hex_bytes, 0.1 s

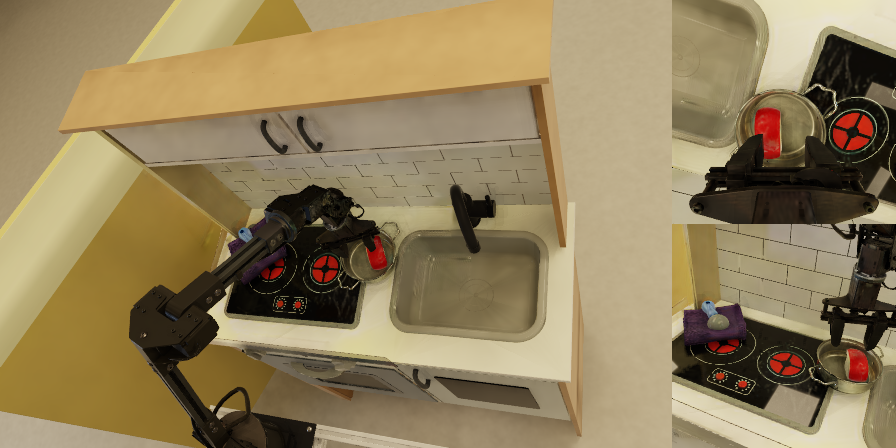R -295 773 405, -1 100 -1, -99 -1 -11, 40. Camera 847, -35 81 48, 92 40 0

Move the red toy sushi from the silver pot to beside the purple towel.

8077FC8097F38038124E1
